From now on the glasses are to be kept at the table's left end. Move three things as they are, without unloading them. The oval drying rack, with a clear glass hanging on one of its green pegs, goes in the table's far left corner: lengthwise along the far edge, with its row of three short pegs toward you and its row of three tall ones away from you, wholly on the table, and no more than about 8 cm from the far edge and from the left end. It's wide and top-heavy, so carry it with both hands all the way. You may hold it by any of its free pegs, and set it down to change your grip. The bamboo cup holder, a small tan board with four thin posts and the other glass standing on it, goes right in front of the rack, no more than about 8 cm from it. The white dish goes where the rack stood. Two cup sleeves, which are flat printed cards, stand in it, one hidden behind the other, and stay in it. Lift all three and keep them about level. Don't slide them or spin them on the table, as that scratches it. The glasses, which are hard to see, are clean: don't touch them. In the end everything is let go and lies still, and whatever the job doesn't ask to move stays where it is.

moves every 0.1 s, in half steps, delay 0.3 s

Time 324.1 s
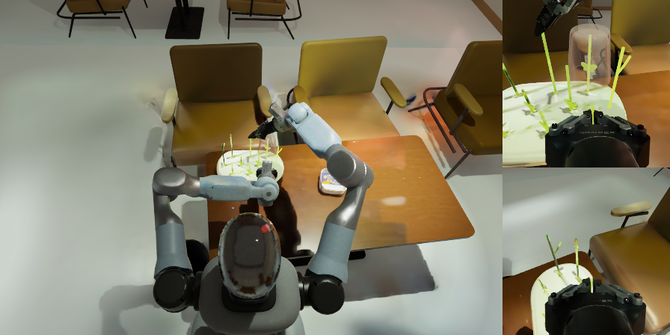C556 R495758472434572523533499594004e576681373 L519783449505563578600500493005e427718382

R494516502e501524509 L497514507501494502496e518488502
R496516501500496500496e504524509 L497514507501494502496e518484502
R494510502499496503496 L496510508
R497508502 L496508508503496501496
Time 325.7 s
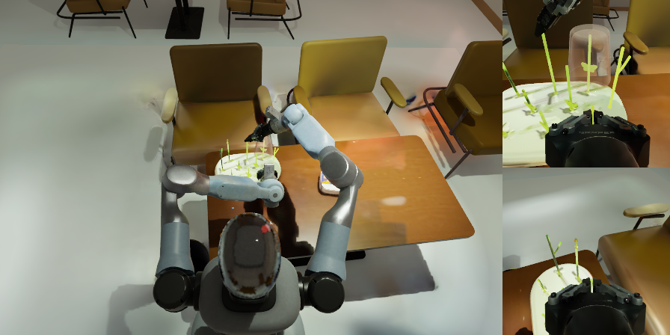C556 R492765472432572517523499597004e574691377 L517790451497562578600500504005e435714383

R500504500
R502504499
R502504499
R502504499
R502504499
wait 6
R500502500500498500518 L500502500500500500518
R500502500500498500518 L500502500500500500518
R500500500500500500515 L500502500500500500515
R496492501500500500505 L502500499500500500505
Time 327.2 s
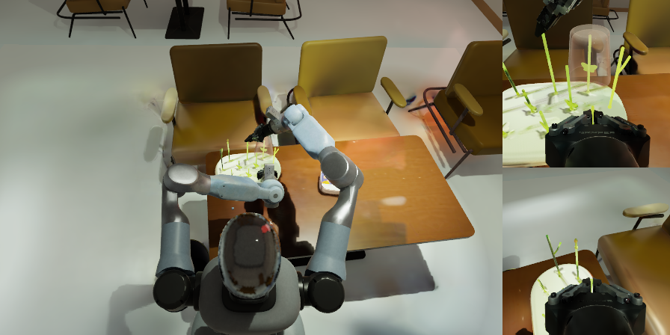C556 R492765473432571517524499597004e574691377 L517790452497562579600500504005e435713383

R497492499
R497494499
R499496503
hold
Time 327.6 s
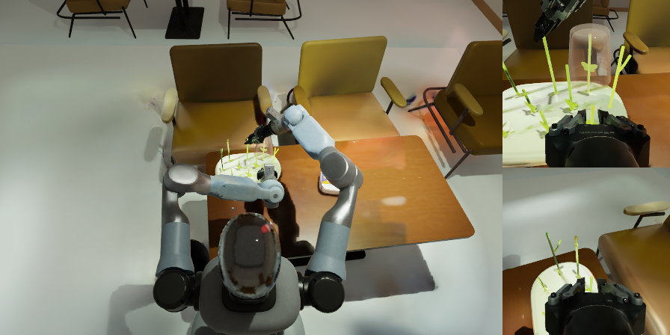C556 R492767472432572516523500597021e574692378 L517791452497562579600501504022e436713383

hold
hold
hold
R505494497 L500492490
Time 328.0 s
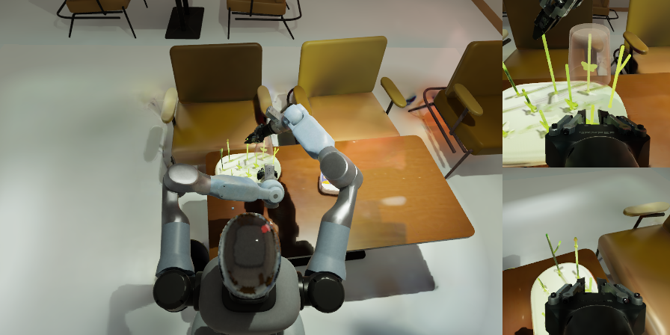C556 R492766473432572517523500597021e573691378 L517791452497562579600501504022e436713383

R511490498 L500484483
R515486497 L503478476
R515486497 L501476477
R515488497 L501478477
R515490497 L501478477e505466497
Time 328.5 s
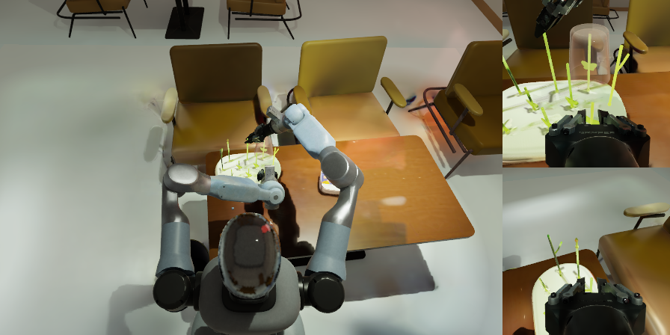C556 R493765472432571516523500597021e574691377 L517789449497562578600501504022e436712383

R522474493501496497500 L495472467502514499500e469452490
R530456487501492497500 L489462459503532501500
R528458488502492499500e518490490 L478476464501528502500
R524476486502492499500e519498492 L479486473500520500500
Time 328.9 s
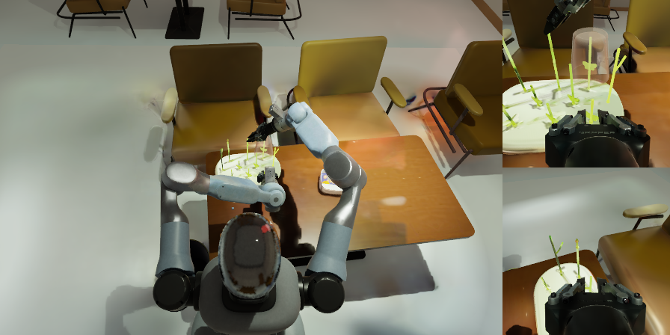C556 R495762471432572516522500597021e576689376 L518785444498562578600500502022e434708382

R515488480499492498500 L483494478500516500500
R514488478499490498500 L479492483501516502500
R514486481501492497500 L483494482501514502500
R518494480501494497500 L482494483500514500500
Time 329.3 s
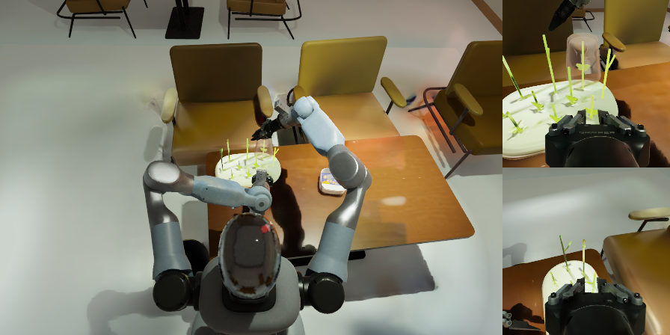C556 R500755468432572511516500599021e579687374 L515781438512561578599500485022e422702379

R516498474501492497500 L480496482500516500500
R515504473501490497500 L474496484500514500500
R515502473499490498500 L478498481500514500500
R515502473499492498500 L479496483501514502500
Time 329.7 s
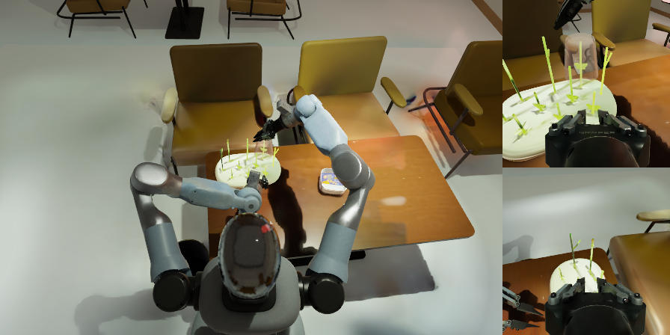C556 R502753464432573507510500599021e580685373 L512780435520561577597500474022e413701375

R516502474501494497500 L476498482499516503500
R514504471501492497500 L476498482500516500500
R514506471501492497500 L473498485500514500500
R514508471499492498500 L475500481500514500500
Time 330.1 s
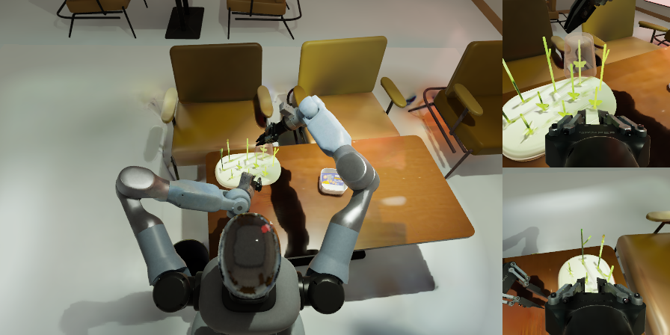C556 R505753458432574503504500600021e583684371 L508780432528561574593500464022e403699370

R513506472499492498500 L477498484500514500500
R514508474501492497500 L474500484498514501500
R513506472501492497500 L473498485500514500500
R513506469499492498500 L473498485500514500500
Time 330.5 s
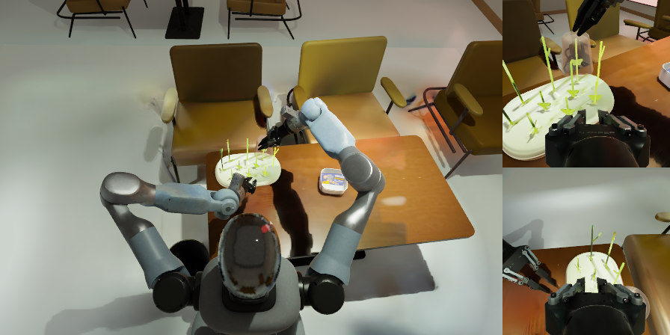C556 R507754453433574499498500600021e586683369 L503779429537561571589500454022e394698363

R511508471499492498500 L473502482500514500500
R513508472501494497500 L475500485500514500500
R511508471501494497500 L473500482500514500500
R510508472501492497500 L473498482500514500500
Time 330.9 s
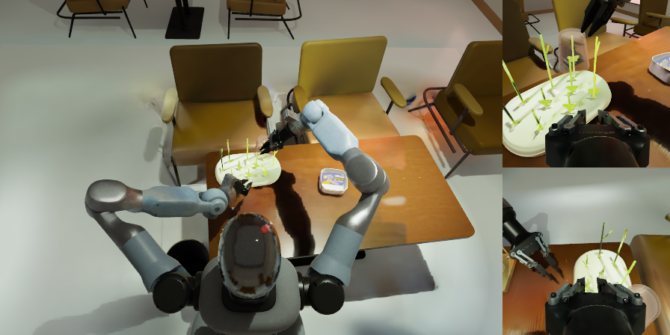C556 R510755447434575496493500600021e589681367 L499779425544561566583500445022e385698355

R509510470501492497500 L474500479500514500500
R509508470499494498500 L475498481500514500500
R510506472499494498500 L476500482500512500500
R509508470501492497500 L476498482500512500500
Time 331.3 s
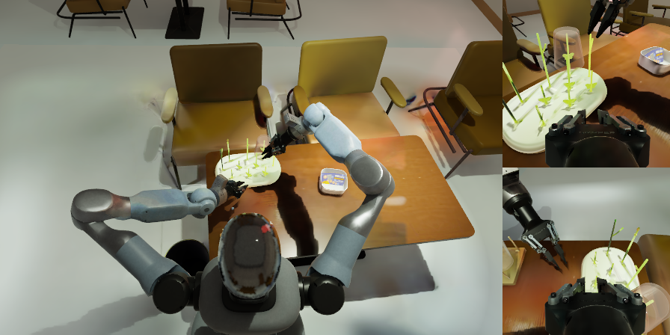C556 R511756442435576493488499599021e591680365 L494779422551560561577500436022e378699347

R507508471501492497500 L478500479498514501500
R505508472501494497500 L477498480500514500500
R507508471501494497500 L475496481500512500500
R506506469499494498500 L475498481500512500500
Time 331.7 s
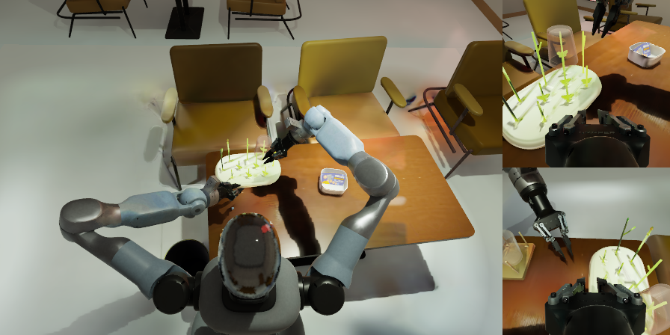C556 R513757436437577489483499599021e594679363 L490779418557561555569500428022e372700338

R504506481 L483498490500508500500
R504506481502496499500 L482500488500506500500
R504506478502494499500 L482498481500510500500
R503506472501494497500 L480498477500512500500
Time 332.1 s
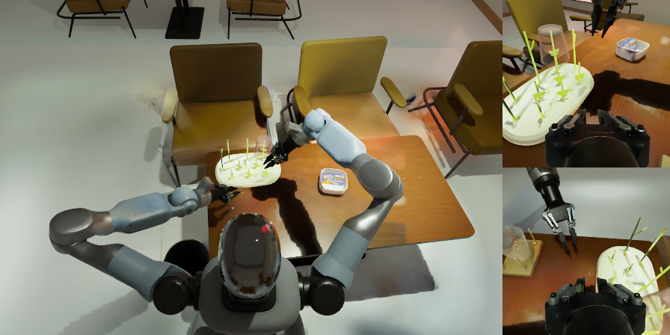C556 R513758431438577487479500598021e596678361 L486779413562561550562500422022e368702330

R503508472501494497500 L480496477500512500500
R503508472 L478496479500512500500
R504508478499496498500 L482498483500510500500
R503506476499494498500 L482498483500510500500
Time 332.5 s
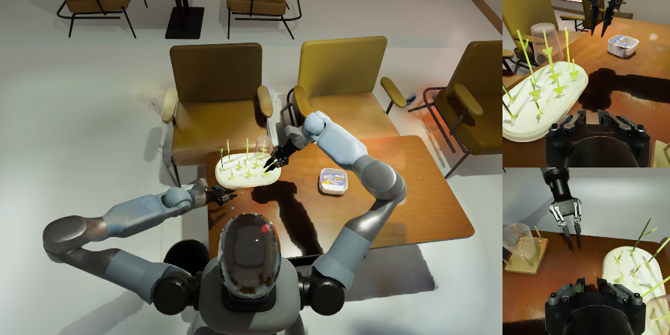C556 R514759426439578485476499597021e597677359 L483779409566561544556500417022e365703325

R501506477 L484496480500510500500
R500506476501496497500 L481496479500510500500
R502508474501494497500 L482496476500510500500
R500506476501494497500 L482498476500510500500
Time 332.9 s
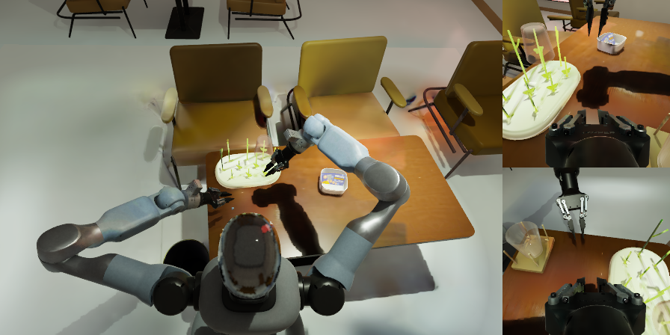C556 R514760422440578483472500596021e598677358 L480779405570561538548500412022e363705319

R502508474 L484496477500512500500
R502504484 L489496488499506498500
R502506484501498497500 L488496489501506497500
R499506481501496497500e497488492 L487498477500510500500
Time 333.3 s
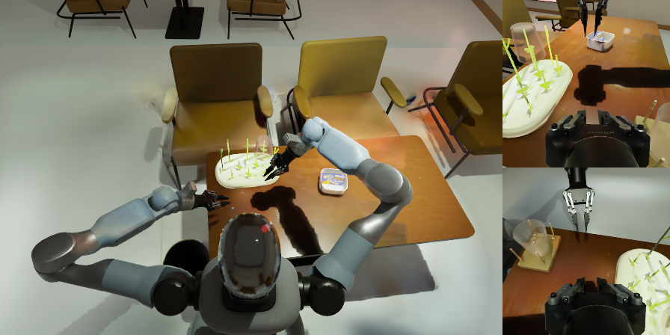C556 R514761417442579481469500595021e600676356 L477778399572561532540500409022e361708313

R499506477501496497500 L484496477500510500500
R499506477502496499500 L486494476500510500500
R499506477502496499500 L484496477500508500500
R501506477499496498500 L486496476500510500500
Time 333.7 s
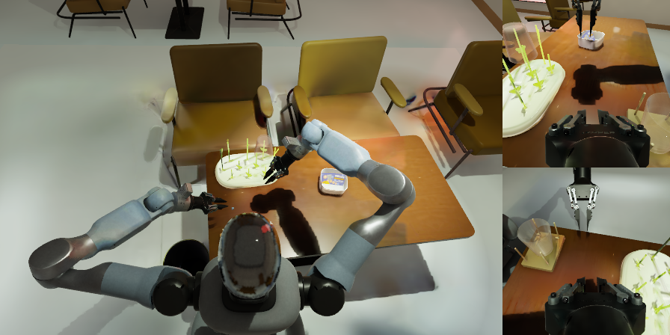C556 R513762414443580481467500595021e600674355 L475778395575561527534500406022e360710309

R501506480499496498500 L488496479500510500500
R501506480501496497500 L488496479502508499500
R498506479 L489496476501508497500
R497506478502496499500 L489494473499510498500
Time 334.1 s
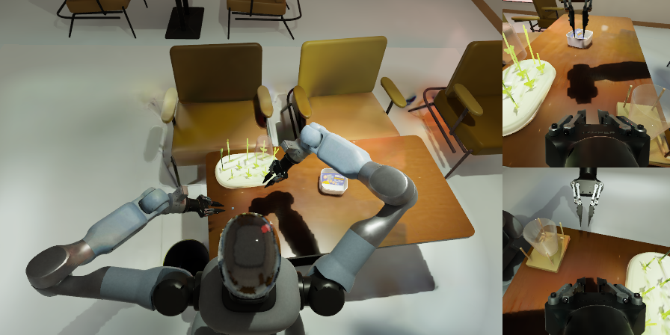C556 R513763409444580479465500594021e601673353 L472778390576561521527500404022e359713304

R500506478 L488494475500510500500
R500506478501496497500 L489494476502510499500
R498506479 L489494476502510499500
R498506479501496497500 L489494476500510500500
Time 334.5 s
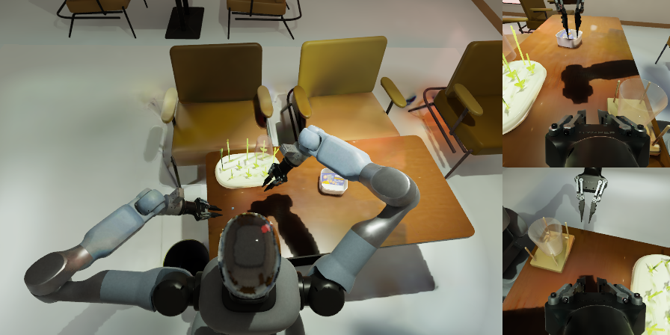C556 R512764406445581478462499593021e602673352 L470777385578561516520500402022e359715300

R500506486 L494494487
R500506486 L494494487502506499500
R499506481500496500500 L490496478502508499500
R499508477501494497500 L488496475502510499500
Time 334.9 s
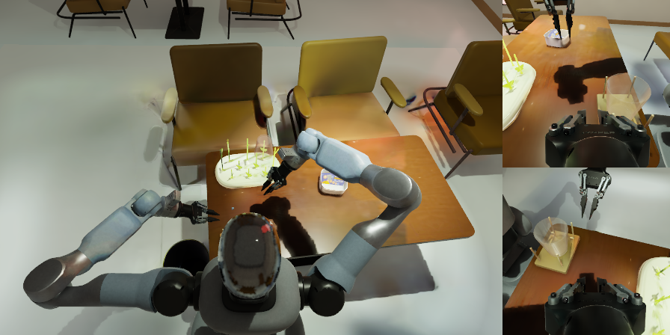C556 R512765402447581477460500592021e602672351 L468777379579561510513500401022e359718297

R499508477 L490494475500512500500
R498506475502496499500 L490494475500512500500
R498508475502496499500 L489494476502510499500
R498506482 L492496484502506499500
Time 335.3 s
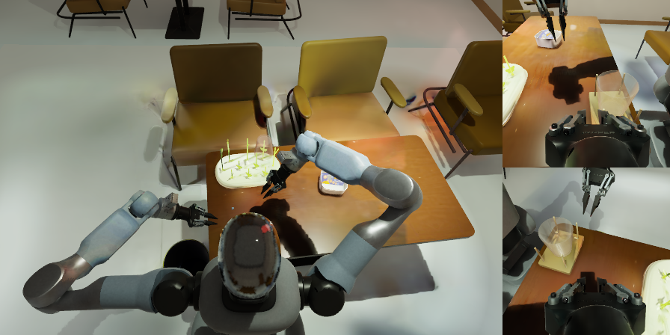C556 R511766398448582476458500591021e602672350 L466777374580560505506500400022e359720294

R499506481501496497500 L494496485502508499500
R499510477501494497500 L494498477500514500500
R495512472501494497500 L492500474500514500500
R495512472501494497500 L491500472500514500500
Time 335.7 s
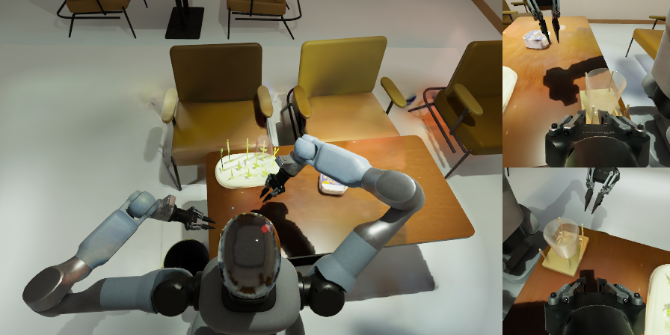C556 R510767394449582476456499590021e603671349 L464777370580560500500500400022e359721293

R495510472501494497500 L491500472500514500500
R499506481 L494500485500508500500
R499508484501496497500 L497502488500508500500
R498510482502494496500 L497504485500510500500
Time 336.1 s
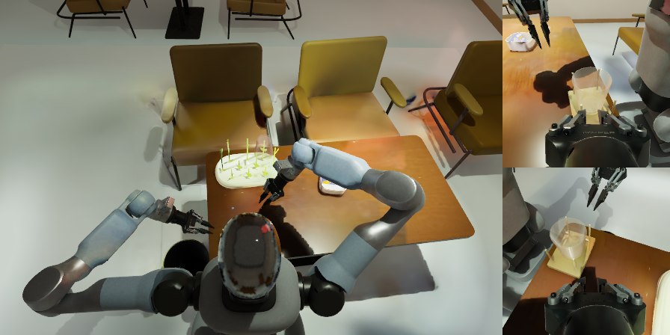C556 R509768390451583474452499588021e603670349 L463776365579560492490500401022e359721293

R495512479502494499500 L497504485500510500500
R497510481502494499500 L499504484500510500500
R498510482 L498504487500510500500
R497508485501496497500 L498506487498508501500
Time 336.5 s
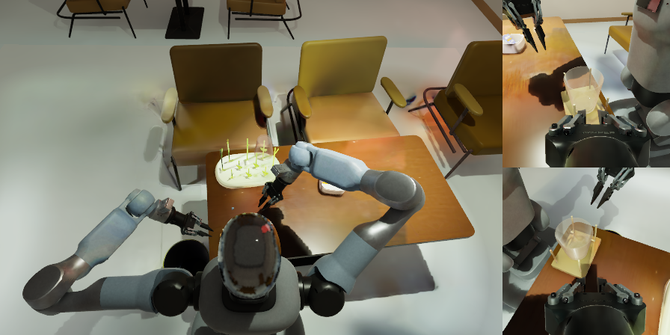C556 R509770386453584473449500586021e602670349 L462777361579560486482501402022e359720294

R498508487 L499506488498508501500
R499506488502496499500 L499504488500508500500
R499506491 L497502492
R498506494502496499500 L500504493497504499500
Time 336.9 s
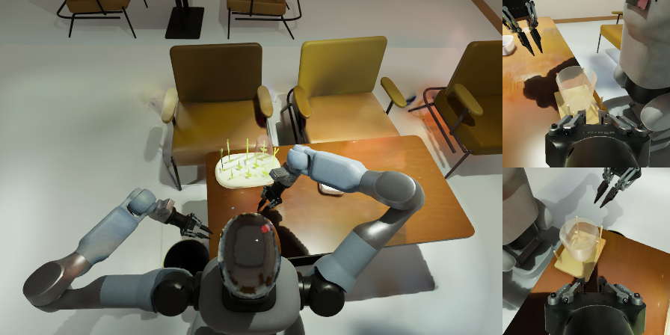C556 R508772382455585472447500585021e602669349 L462777359577560481475501403022e359719296

R498508494 L501504494497506499500
R498508494502496499500 L503506493500506500500
R498510494 L502506496500506500500
R497510492501496497500 L504506495498506501500
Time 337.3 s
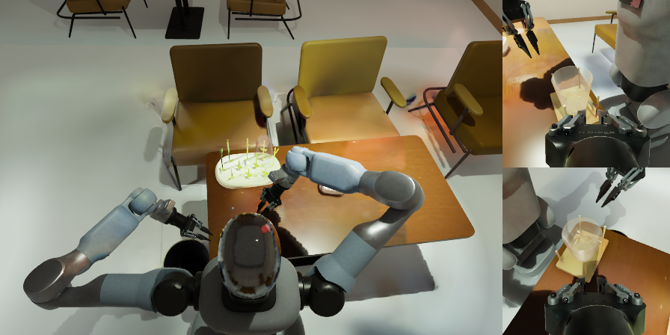C556 R508773381456585472445499584021e602669349 L462778358577560478472501404022e359718297

R499510491 L504504495498506501500
R498510494502496499500e500508507 L503504493499506498500
R498512494502496499500 L501506494499506498500
R497510492500496500500 L501506494498506501500
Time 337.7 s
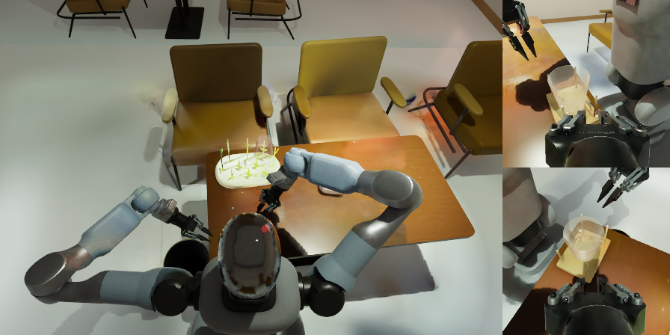C556 R507774380457586471443499582021e601669350 L462779357575561474467501406022e359715301

R498510494499496498500 L504504495498506501500
R498510494 L504504495
R501506497 L501504497
hold
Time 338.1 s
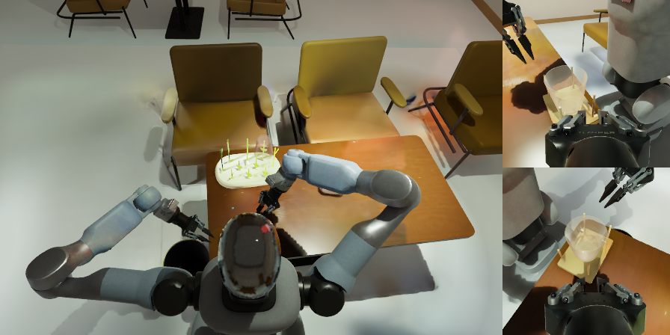C556 R507776379459586470441499581021e600670351 L463780356574561471463501407022e359713304

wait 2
R495510496502498499500 L508508494
R490520492 L515514490
R487526487 L520518484
R488526486 L520518484
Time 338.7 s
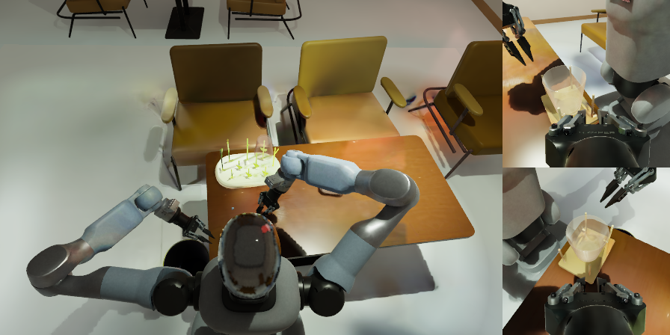C556 R506777378459586470440500580021e600670351 L463780355574560470462500407022e359713305

R488524486 L519518485
R492516491 L514512488
R493516493 L512510489
R493518493 L513512491
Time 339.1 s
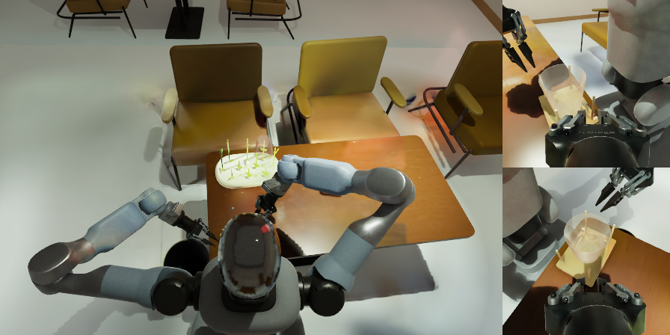C556 R504781377460587470440499580021e598671354 L466784354574560470463500407022e360712306

R493518490 L514512488
R493516493 L514512488
R494516494 L513510491
R496514493 L510510490
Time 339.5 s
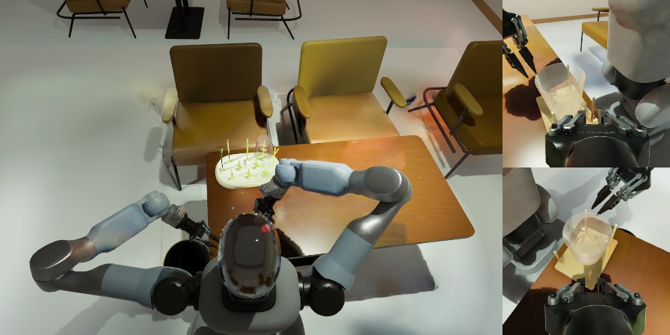C556 R502785375460587470440499580021e597672356 L469786352574560470463500407022e360711308

R496512493 L509508492
R496512493 L509506492
R497512495 L508506494
R497510495 L508506494
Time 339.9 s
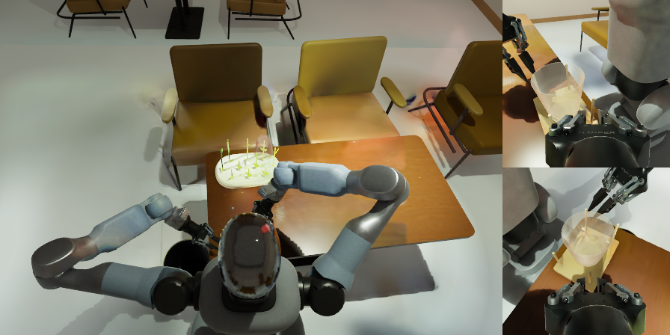C556 R501788374460587470440499580021e596673357 L472789351574560470463500407022e360711310

R498508497 L506504494
R498508497e502510506 L506504494
R498508497e502512506 L507506496
R495508496 L508506494
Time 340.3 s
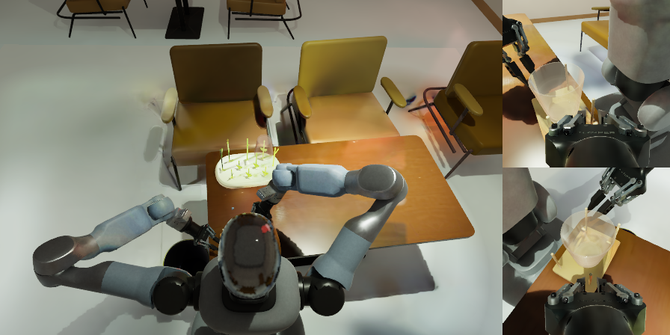C556 R500790373460586470440499580021e595674358 L473790350574560470462500407022e360711311

R496508498 L508506494
R496508498 L508506494
R495508496 L507506493
R497510495 L507506493
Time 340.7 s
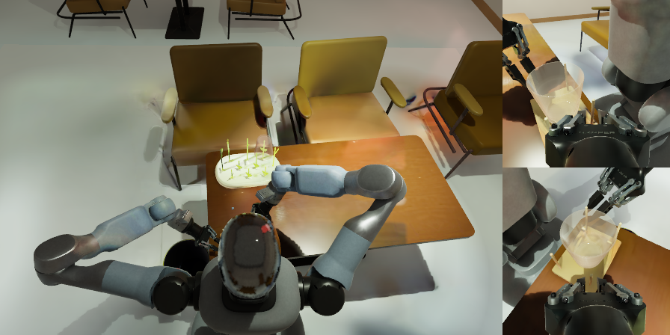C556 R499791373460587470440499580021e595675359 L474791350574560470463500407022e361710312

R497510495 L508506494
R498506497 L505504497
R499502498500498500479 L502500496500502500478
R500500500500500500479 L501500497500502500478
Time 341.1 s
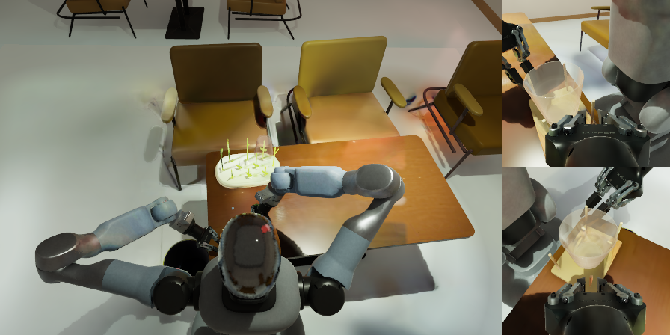C556 R498793372460587470440499580021e594676360 L476792349574560470463500407022e361710314

R500500500500500500487 L499500498500502500487
R501500502500500500495
R501500502500500500495
R500500500500500500495
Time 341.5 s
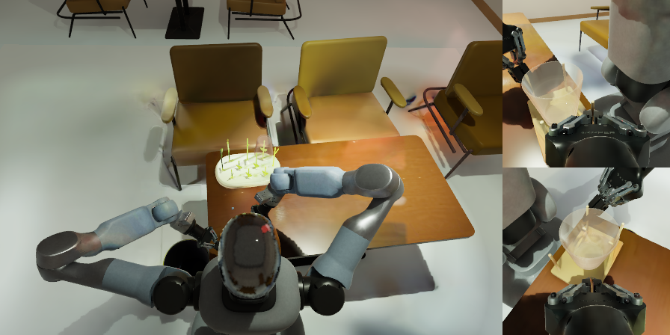C556 R498793372460586470439499579005e594676361 L476792349574560470462500408005e361710315

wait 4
R500490500 L502488499
R500478500 L502478499
R499460503 L501462502
R501452504 L499452503
R499448506 L499450503
R501450504 L499450503
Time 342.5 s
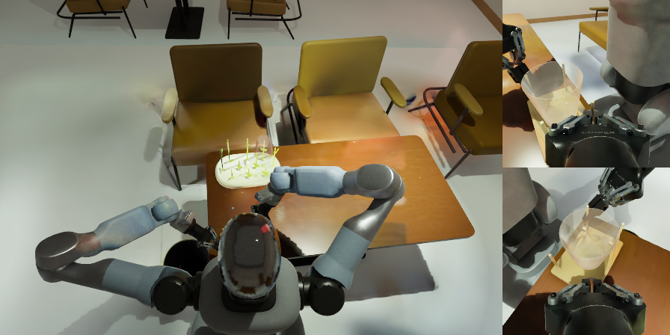C556 R498791371460586469439500579005e595675359 L476789348573560469461499408005e361710314

R501470504 L501470502
R501488504 L502490503
hold
hold
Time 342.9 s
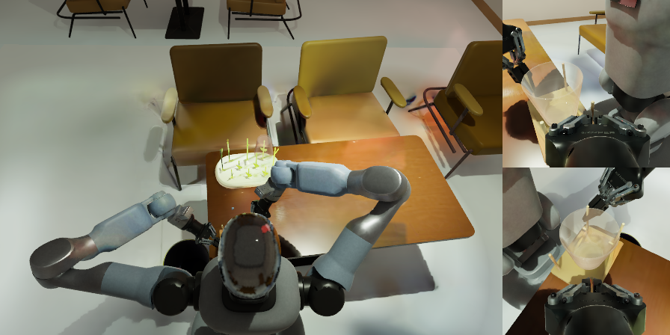C556 R498782371460586469439500579005e596671356 L476781348574560469461499408005e360710310

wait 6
R503504512 L504504509
R507508522 L507508522
R509510528 L508510526
R506508520 L505508518
R506506523 L506506520
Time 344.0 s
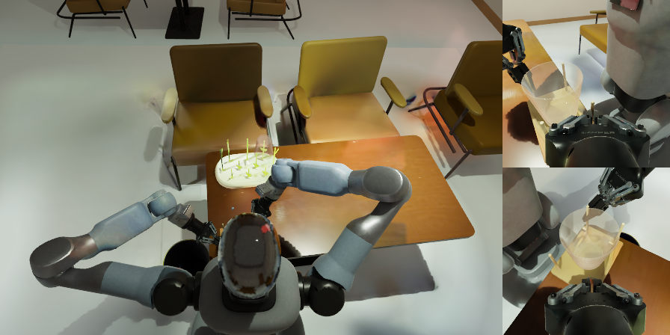C556 R499781373460587470439499579005e596671355 L477780350573560469461500408005e361709311

R508506526 L507506524
R509506530 L507506529
R509506530 L507506529
R509506530 L507506529
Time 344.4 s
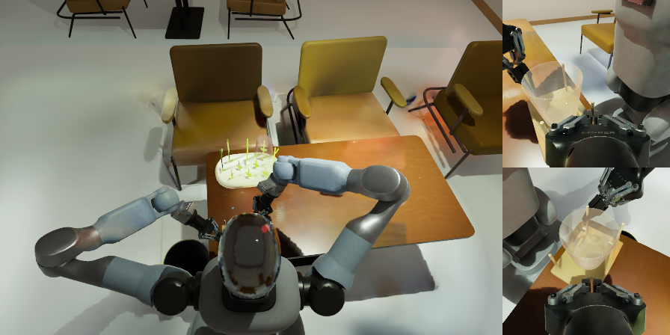C556 R500783376460586470439500579005e596672356 L478781353574560469461500408005e362706317

R509506530 L507506529
R506504523 L506504523
R507502524 L506502523
R506502527 L506502527
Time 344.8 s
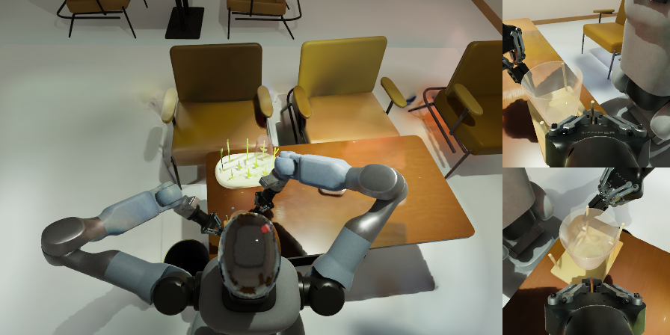C556 R502784383460586470439499579005e595674358 L480782360574560469461500408005e365703324

R507504532 L507502532
R507504532e501516512 L507504532
R509502530e501518512 L509502530
R509502530 L507502529
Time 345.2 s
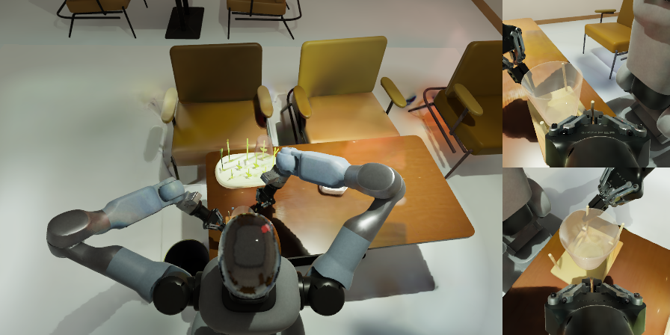C556 R504784387460586470439499579005e595675359 L482782364573560469461500408005e367702329

R507502532 L507502532
R506502527 L505502525
R506502527 L505502525
R506502527 L506502527
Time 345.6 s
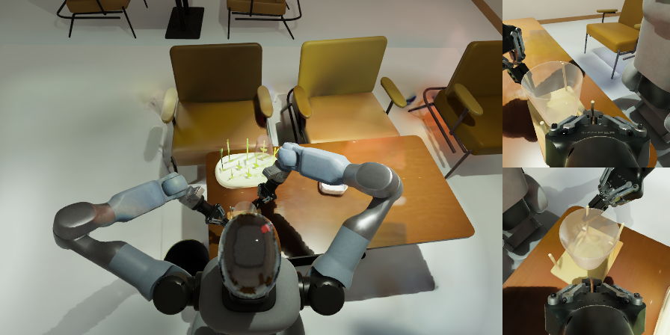C556 R505784393460586470439500579005e594677361 L483783370573560469461500408005e370700335

R507502532 L506502530
R507500532 L506500530e510508522
R507500532 L506500530e512510521
R509502530 L509500530
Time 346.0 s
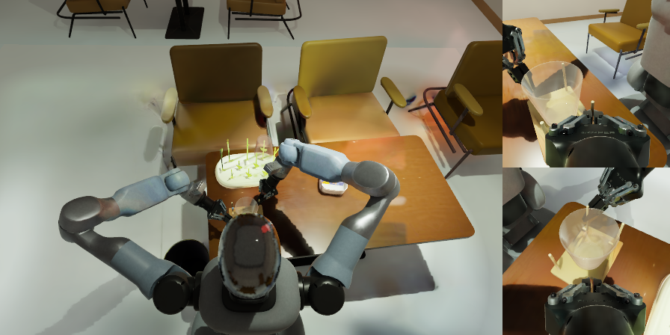C556 R507784398460586470439499579005e593679363 L485783375573560469461500408005e373699340

R509502530 L509502530
R505502525 L505502525
R505502525 L504502524
R506504527 L505504525
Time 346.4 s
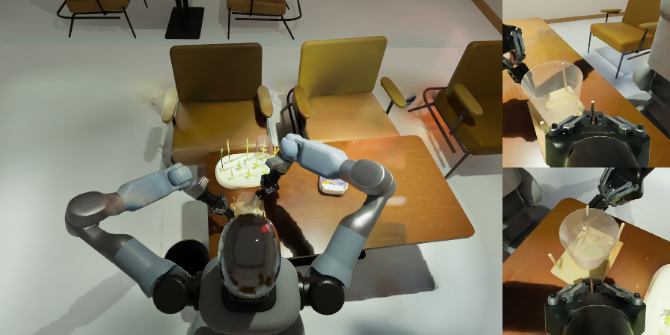C556 R509784404460586470439499579005e592680365 L487783381573560469461500408005e375700344

R509506530 L506504530
R509506530 L506504530
R509504530 L507504532
R509504530 L507504529
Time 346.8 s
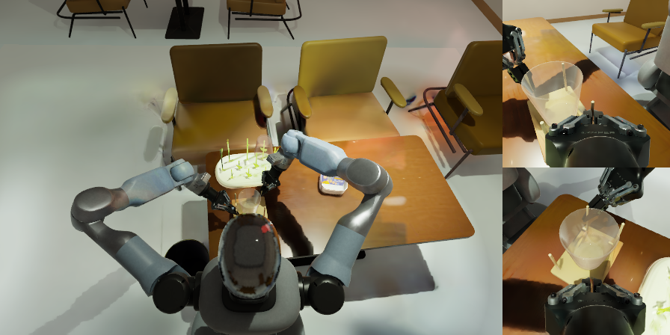C556 R510784409460586470439499579005e590682367 L488783386573560469461500408005e378700348

R507506529 L506504527
R506504523 L503504522
R503508519 L502508518
R504512517e484500508 L503512515
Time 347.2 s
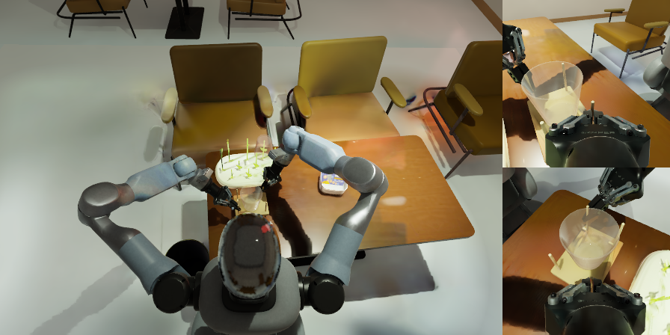C556 R512785415460586470439499579005e588684369 L490784392573560469461500408005e381700352

R505516514e483500507 L502514513
R503514512 L502512513
R503512512 L502512511
R502512511 L501512509
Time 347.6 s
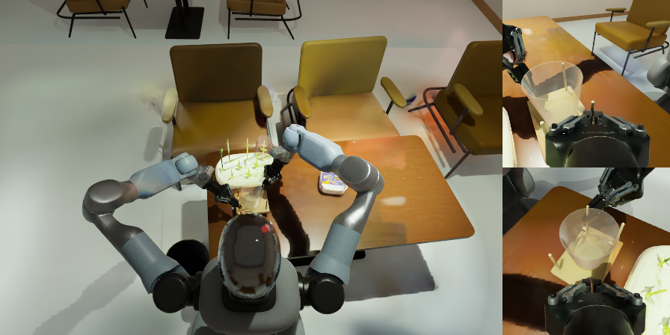C556 R512787418460586470439499579005e586686371 L490785395573561469461500408005e384701355

R502510511 L501510509
R503508508 L501508509
R503508508 L503508508
R503508508e486496505 L502508506
